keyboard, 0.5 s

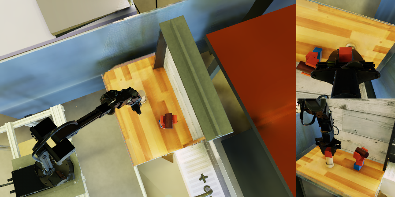R -59 956 187, 10 99 6, -57 0 82, 29. Camera 1069, -1 98 21, 100 1 0

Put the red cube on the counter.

> d2 f41 s5 i1 q18 x11
